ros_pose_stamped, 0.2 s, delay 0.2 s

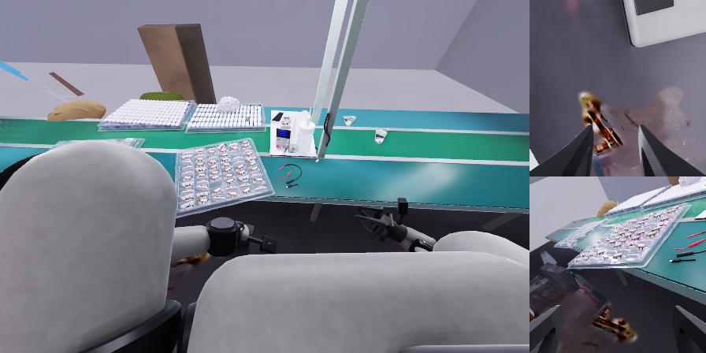R 393 -277 164, 59 81 1, 73 -53 -43, 78. L 288 131 113, 0 -1 -100, -97 23 0, 32. Base. Camera 60 62 704, 69 -1 -72, -2 -100 0
right_pose: {position: {x: 0.3927, y: -0.2768, z: 0.1643}, orientation: {x: -0.684, y: -0.173, z: -0.547, w: 0.451}}
right_gripper: {position: 0.0778}
left_pose: {position: {x: 0.2885, y: 0.1306, z: 0.1126}, orientation: {x: 0.620, y: -0.784, z: 0.004, w: 0.006}}
left_gripper: {position: 0.0320}
base: {forward: 0.0000, left: 0.0000, turn_left: 0.000}

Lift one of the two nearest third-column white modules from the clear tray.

right_gripper: {position: 0.0776}
left_pose: {position: {x: 0.2885, y: 0.1306, z: 0.1126}, orientation: {x: 0.620, y: -0.785, z: 0.004, w: 0.006}}
left_gripper: {position: 0.0311}
base: {forward: 0.0190, left: 0.0034, turn_left: 0.006}
